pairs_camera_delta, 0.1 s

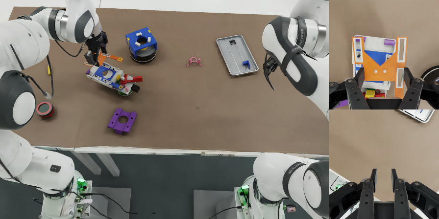R 394 -146 954, -2 44 90, 79 -54 29, 28. L -276 -220 1107, 2 46 89, 34 -84 43, 70. Camera 1031, 2 -44 -90

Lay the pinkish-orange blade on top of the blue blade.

R: position x=+0 y=+0 z=+0 grip=+1 | L: position x=+15 y=+20 z=-15 rotation rx=+0.7 ry=+0.5 rz=+4.4 grip=-40
